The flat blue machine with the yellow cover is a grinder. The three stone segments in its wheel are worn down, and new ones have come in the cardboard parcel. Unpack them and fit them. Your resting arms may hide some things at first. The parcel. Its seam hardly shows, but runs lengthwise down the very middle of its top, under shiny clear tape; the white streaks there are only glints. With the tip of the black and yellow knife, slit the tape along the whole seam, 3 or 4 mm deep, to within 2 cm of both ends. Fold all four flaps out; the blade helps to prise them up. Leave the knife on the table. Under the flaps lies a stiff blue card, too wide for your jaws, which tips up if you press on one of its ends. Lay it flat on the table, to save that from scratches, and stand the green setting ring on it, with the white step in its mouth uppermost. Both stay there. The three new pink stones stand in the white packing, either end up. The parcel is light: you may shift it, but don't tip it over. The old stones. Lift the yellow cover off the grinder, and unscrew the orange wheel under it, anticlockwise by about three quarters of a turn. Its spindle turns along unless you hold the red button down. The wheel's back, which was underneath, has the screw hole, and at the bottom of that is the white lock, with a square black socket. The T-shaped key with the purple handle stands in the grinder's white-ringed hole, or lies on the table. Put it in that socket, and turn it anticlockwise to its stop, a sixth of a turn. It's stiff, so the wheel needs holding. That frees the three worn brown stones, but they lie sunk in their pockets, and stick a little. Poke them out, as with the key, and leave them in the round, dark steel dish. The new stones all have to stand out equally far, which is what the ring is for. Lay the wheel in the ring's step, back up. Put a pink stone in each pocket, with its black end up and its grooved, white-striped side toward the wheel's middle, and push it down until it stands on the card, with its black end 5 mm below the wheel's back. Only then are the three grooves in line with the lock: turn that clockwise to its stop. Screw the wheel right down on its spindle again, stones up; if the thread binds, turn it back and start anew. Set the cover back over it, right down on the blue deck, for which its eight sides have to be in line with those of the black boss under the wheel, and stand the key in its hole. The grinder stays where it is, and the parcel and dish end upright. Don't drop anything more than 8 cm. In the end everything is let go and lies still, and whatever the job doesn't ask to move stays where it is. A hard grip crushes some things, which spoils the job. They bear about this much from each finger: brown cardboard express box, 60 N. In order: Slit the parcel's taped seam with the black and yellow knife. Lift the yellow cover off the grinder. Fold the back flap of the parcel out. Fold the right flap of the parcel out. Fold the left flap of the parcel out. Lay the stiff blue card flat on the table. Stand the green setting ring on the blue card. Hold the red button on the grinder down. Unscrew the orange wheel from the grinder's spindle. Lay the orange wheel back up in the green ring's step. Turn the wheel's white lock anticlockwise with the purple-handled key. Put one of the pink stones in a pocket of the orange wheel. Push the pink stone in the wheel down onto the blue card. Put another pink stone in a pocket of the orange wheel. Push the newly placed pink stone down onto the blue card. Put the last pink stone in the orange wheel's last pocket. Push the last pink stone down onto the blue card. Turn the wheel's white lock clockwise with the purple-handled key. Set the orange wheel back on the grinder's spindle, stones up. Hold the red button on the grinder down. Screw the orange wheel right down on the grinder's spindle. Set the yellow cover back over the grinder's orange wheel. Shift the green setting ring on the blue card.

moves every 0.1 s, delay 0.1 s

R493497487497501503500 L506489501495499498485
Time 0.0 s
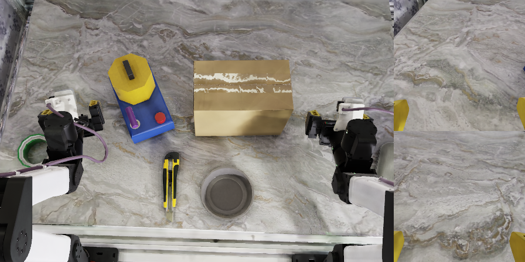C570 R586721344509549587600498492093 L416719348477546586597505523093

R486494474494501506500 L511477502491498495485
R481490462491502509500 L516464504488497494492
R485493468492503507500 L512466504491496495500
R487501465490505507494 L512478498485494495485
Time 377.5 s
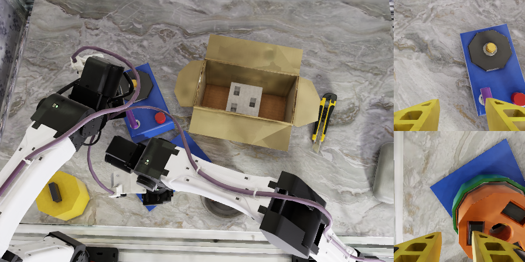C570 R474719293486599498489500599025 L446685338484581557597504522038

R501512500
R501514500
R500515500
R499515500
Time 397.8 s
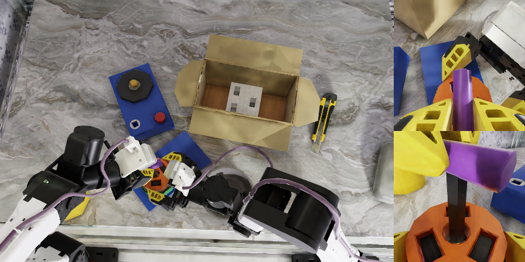C570 R472722304410519539540501592078 L472705304566569528542497409015

R499500497500494500490 L499503486497529501490
R499500497500493500490 L498503484496529501490
R499500497500493500490 L498503483496529501490
R499500497500493500490 L497504482495529501490
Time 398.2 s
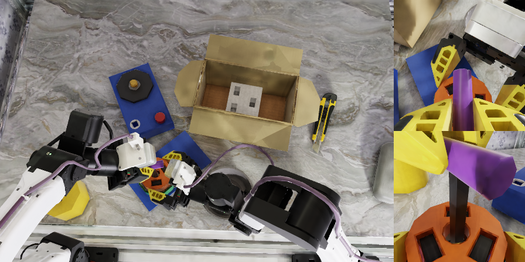C570 R472722304409519536537501593078 L472705304571570510518497402015

R498500497500494500490 L496503482495528500490
R498500497500494500490 L496502482495528500490
R498500497500495500490 L496501483495527499490
R498500497500495500490 L495500483495527499490
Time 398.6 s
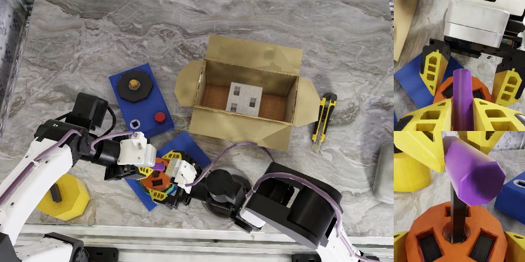C570 R472722304407519532533501594078 L473705304571570492492497400015

R498500497500495500490 L495500484495527499490
R498500497500494500490 L495499484495527499490
R498500497500494500490 L495498485495527499490
R498500497500495500490 L496500491498527499490
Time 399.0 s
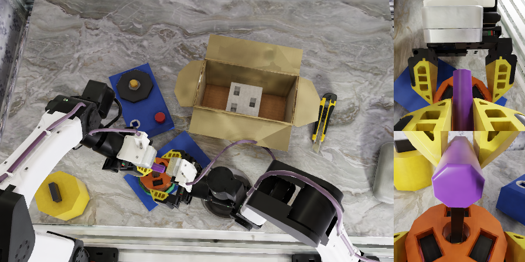C570 R472722304406519529530501596078 L473705304567570475468498405015

R498500497500495500490 L497502497502527499490
R498500496500496500490 L497502497502520500490
R498500494501495500490 L497502494502515499490
R498500492501495500490 L497502491501512500490
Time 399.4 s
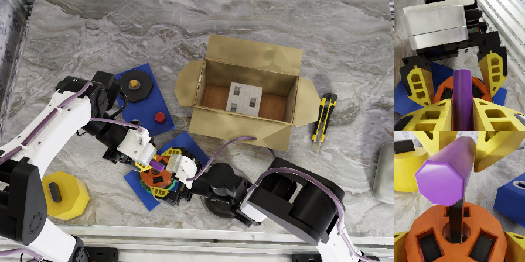C570 R473721305406519529530503595078 L473705306563569465453499412015

R499500492501495500490 L497502491501511500490
R499500493501495500490 L497502491500510500490
R499500493501495500490 L497502491500510500490
R499500493501495500490 L498503497504503499490
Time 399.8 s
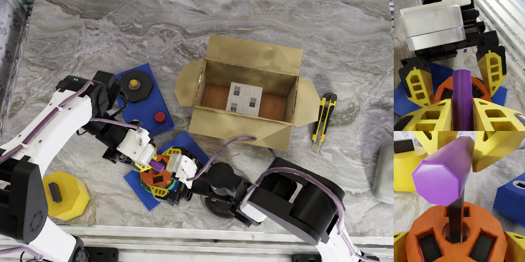C570 R473722305406519529530502596078 L473705306563569464451499413015

R499500493501496500490 L499504502507497499490
R499500493501496500490 L500504504508494499490
R499500494500497500490 L500503505507488499490
R499500494 L500502507506482498490
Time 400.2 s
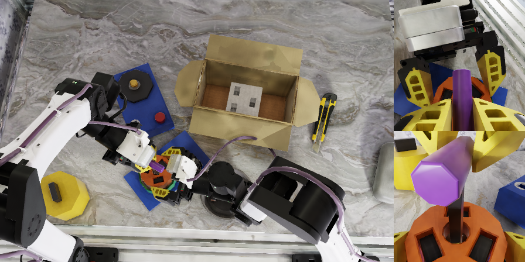C570 R473722305405519527527501596078 L473705305564569467453501412015

R499500496 L499502505504482499490
R499500498 L499502504501482499490
L498501503498483499490
L498501501497483499490
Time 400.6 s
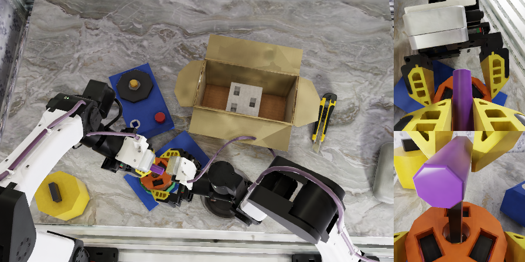C570 R472722304405519523524500597078 L472705303567570476464502407015

L498501500495485499490
L498501501495487499490
L498501502496490499490
R501500502 L498501501497491499490
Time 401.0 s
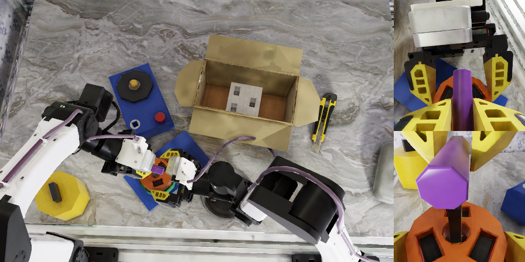C570 R472722303404519523524501597078 L472705303568570481471502404015

R501500502 L498501501497492499490
R501500502 L498501501497493499490
R501500502 L498501501497493499490
R501500502 L499501500497494499490
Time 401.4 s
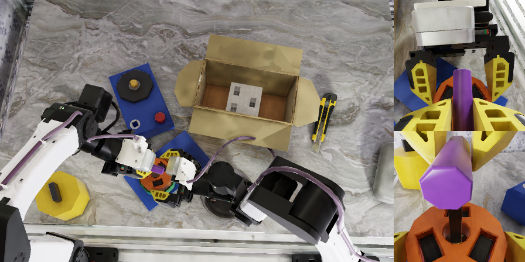C570 R472722303405519523524501597078 L472705303569570482473502404015

R501500502 L499501500497495499490
R501500502 L499501500497495499490
R501500502 L499501500497496499490
R501500502 L499501500498496499490
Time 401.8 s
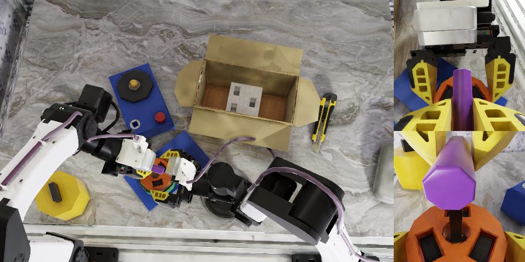C570 R472722303405519524525501597078 L472705303569570482474501403015

R501500502 L499501499498496499490
R501500502 L499501499498496499490
R501500502 L499501499498497499490
R501500502 L499501500498497499490
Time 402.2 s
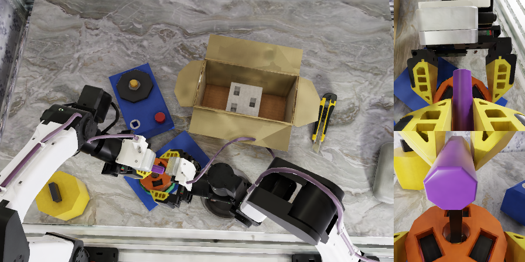C570 R472722303405519524525501597078 L472705303569570483475501403015

R501500502 L499501500498497499490
R501500502 L499499500498497499490
R501500502 L498496500498497498490
L498493500499497498490
L499491501500497497490
L499488501500496497490
L499485501500496497490
L499486501500497497490
L499486501500497497490
L499486501500497497490
L499486500500497497490
L499486501500497497490
L499486500500497497490
L499486501500497497490
L500488501500497497490
L500492502
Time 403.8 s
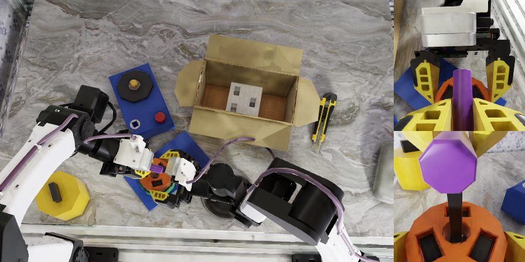C570 R472722303405519524525502597078 L472703303570569485477502403015

L501495501
L503498499
L503499499
L503499499
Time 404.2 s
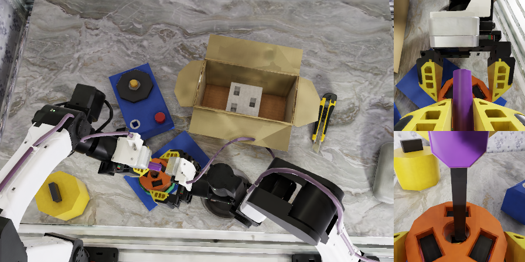C570 R472722303405519524525502597078 L471702304571569486479502402015

L503499499
L503500499
L502500499
L502500499
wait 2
L501492496498500499490
L501485492496500500490
L501479490495500500490
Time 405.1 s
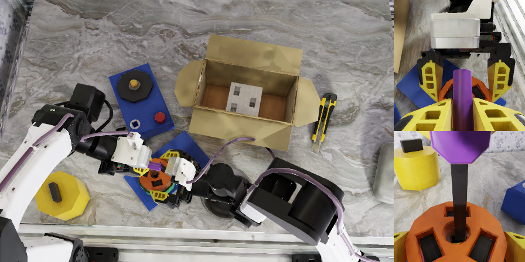C570 R472722303405519524525502597078 L471701304571569486479502402015

L500476488495500500490
L501472492498500500490
L502469496501501500490
L497474511503495500490
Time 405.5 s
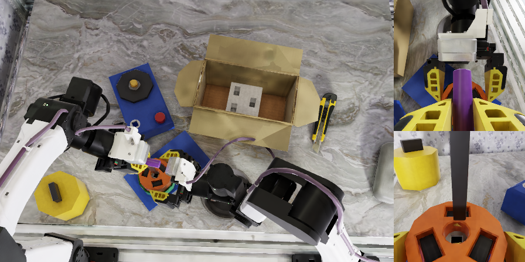C570 R472722303405519524525502597078 L472694304571569486480502402015

L492483522503489500490
L486493531501483500490
L482498540502479500490
L485499537503483500490
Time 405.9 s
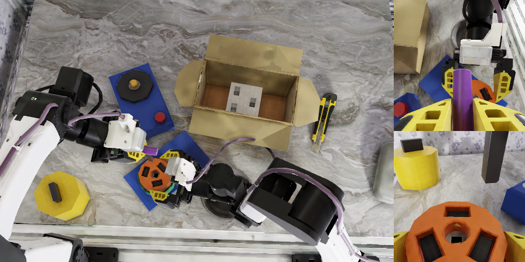C570 R472722303405519524525502597078 L470688310573568495490503401015

L485501541504482501490
L483502545503480501490
L485504539503483502490
L482505543502481502490
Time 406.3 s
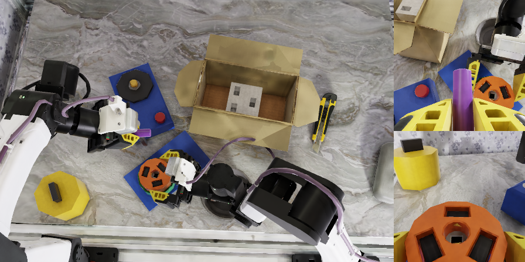C570 R472722303405519524525501597078 L466687319574567508507504400015

L480506547502479503490
L482506540502483503490
L480508540500481503490
L479509538498480503490
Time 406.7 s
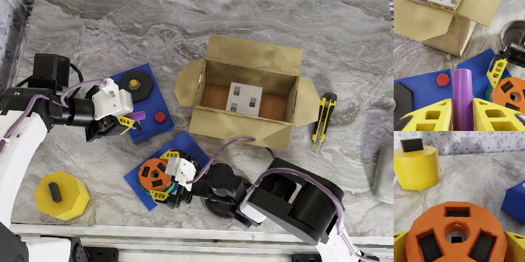C570 R472722303405519524525501597078 L462688328572567519524502403015

L481508533499483504490
L485514528501487504490
L489517523503491504490
L490518520503493504490
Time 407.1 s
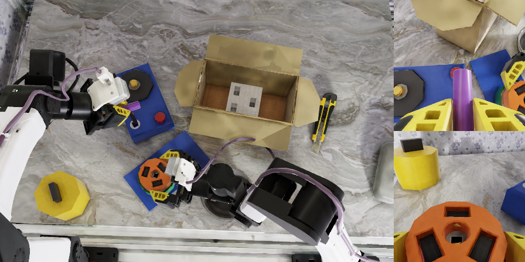C570 R472722303405519524525501597078 L459689334569568526536499407015

L491524515502495504490
L491526512501496504490
L492525510501496504490
L492523509500496504490
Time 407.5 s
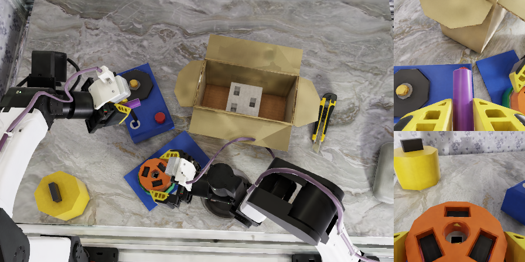C570 R472722303405519524525501597078 L459692335568568528538500408015

L492521507500497504490
L493522506500497504490
L493523505499497504490
L493522505499497504490
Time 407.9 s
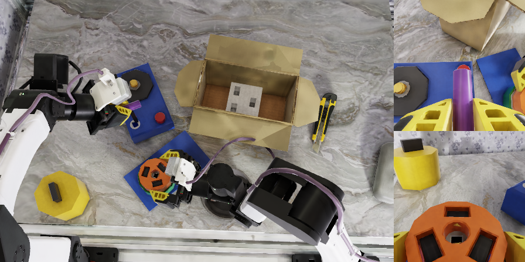C570 R472722303405519524525501597078 L459695335568568528539499408015

L493518506500497504490
L493516506501497504490
L493515506501498504490
L493514507501498504490
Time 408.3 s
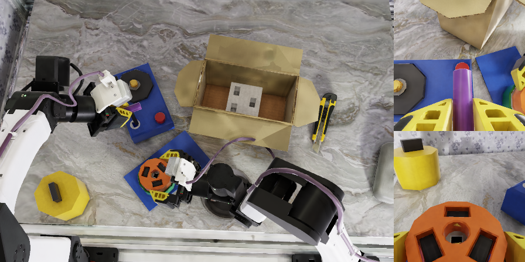C570 R472722303405519524525501597078 L459696335567569528539498408015

L493513507501498503490
L493513507501498503490
L494512506501498503490
L496508504501499503490
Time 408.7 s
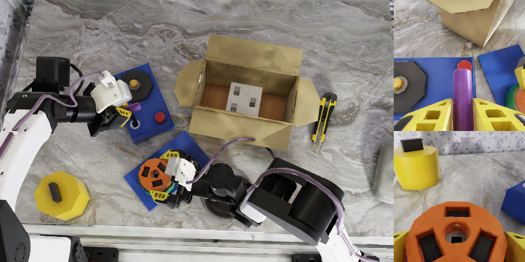C570 R472722303405519524525501597078 L458698336566569528540499409015

L498503503
L499501502
hold
hold
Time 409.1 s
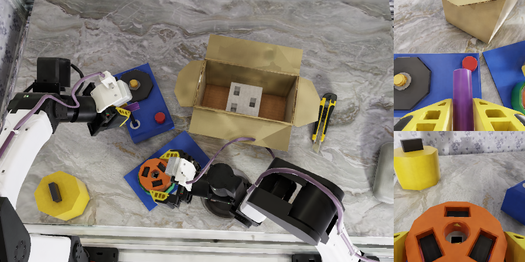C570 R472722303405519524525501597078 L457699337565570530541500409015

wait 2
L501502498
L501504498
L501506498
L501505499
L501503500
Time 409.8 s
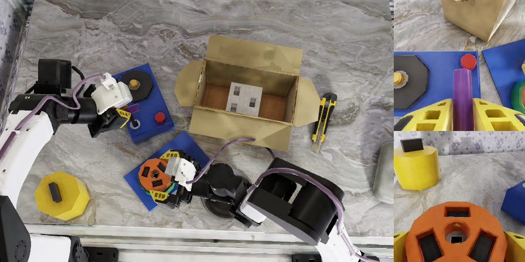C570 R472722303405519524525501597078 L457701336564571529541500409015

L501501501
hold
hold
L501501500
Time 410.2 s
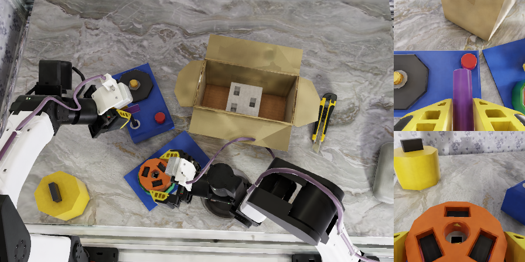C570 R472722303405519524525501597078 L457702336564571529541500409015

L501503500
L501504499
L501505499
L501505500
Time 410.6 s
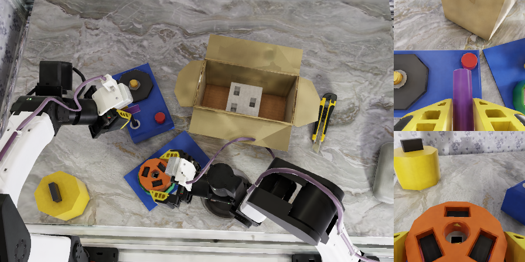C570 R472722303405519524525501597078 L457702336564571530541500409015

L501504500
L501504500
L501504500
L501503500
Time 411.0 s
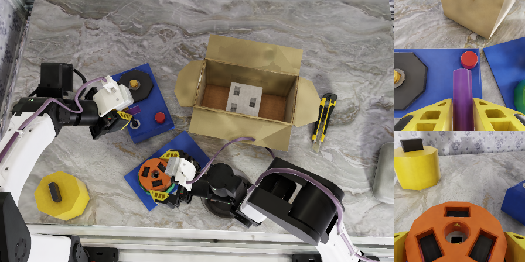C570 R472722303405519524525501597078 L457704336564571530541500409015

L501502500
hold
hold
hold
